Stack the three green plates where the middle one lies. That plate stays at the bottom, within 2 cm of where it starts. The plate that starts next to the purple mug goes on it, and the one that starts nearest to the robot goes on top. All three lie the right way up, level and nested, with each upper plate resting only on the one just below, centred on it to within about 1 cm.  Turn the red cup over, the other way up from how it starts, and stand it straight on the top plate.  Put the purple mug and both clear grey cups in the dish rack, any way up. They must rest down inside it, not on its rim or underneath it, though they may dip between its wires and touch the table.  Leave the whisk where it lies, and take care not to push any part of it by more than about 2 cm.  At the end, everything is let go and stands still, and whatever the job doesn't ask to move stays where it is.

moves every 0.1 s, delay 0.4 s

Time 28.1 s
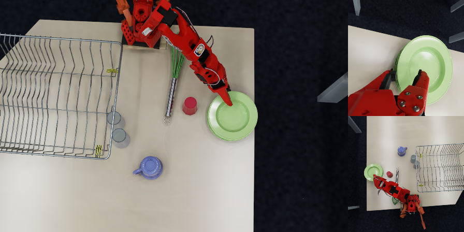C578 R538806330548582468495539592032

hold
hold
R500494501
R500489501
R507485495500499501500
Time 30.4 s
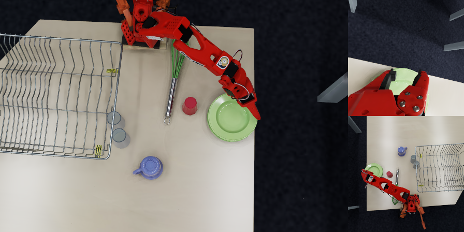C578 R554802320546583469483543589032

R501489500499500499500
R496485498495495500500
R491482498491490502500
R479487496484481505500
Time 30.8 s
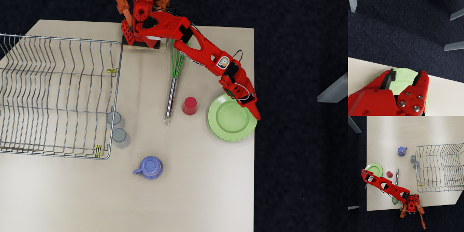C578 R553803320546584469482542589032

R471491494476474509500
R467493495474472512506
R466495497473472514506
R466495499472472515507
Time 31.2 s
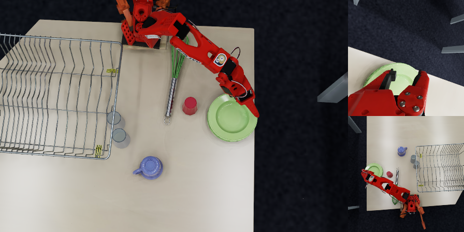C578 R550799321545583468468549581032

R465495500472473517500
R466494502472474519505
R467495503472475520500
R468496504472475522505
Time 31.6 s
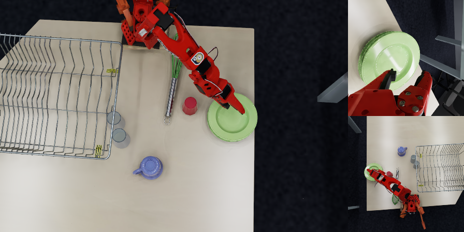C578 R537797320545578458429561535038

R468497506472476524500
R472497507474477524505
R474499507476479524500
R480500505481486517500
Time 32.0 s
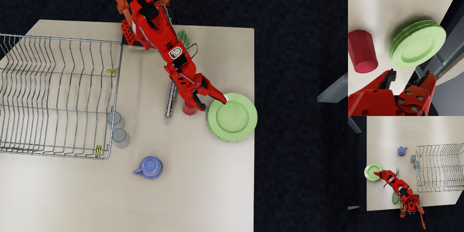C578 R524797321543572446410537478044

R485501503487492511500
R494500501494496505500
R500499500
R501498499
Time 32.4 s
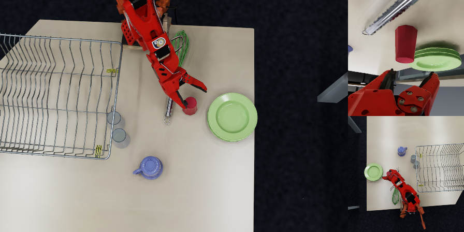C578 R512797325538566436419491442049

hold
hold
hold
R503506497
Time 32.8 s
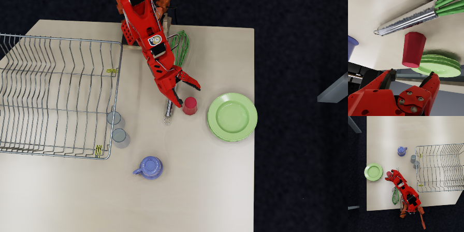C578 R510798326537565433423481439049

R505512494500500499500
R505522494503499501500
R508523491
R506518495501499501500
R505510497500499500500
R503504498499499500460
R500501500500500500460
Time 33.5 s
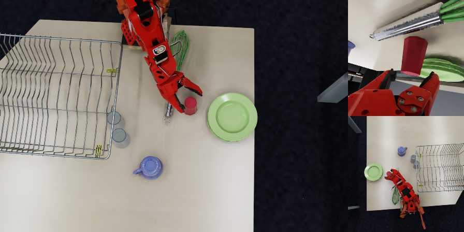C578 R512803323538563432423480439049

R500499500500500500464
R501499500500500500467
R500494501500500500467
R500487500499500499467
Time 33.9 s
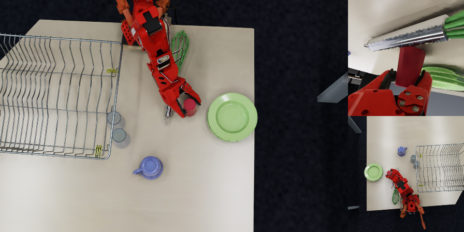C578 R512807321537564433423481439036

R501483500
R498486504501500501490
R500491501
R501496499499500499490
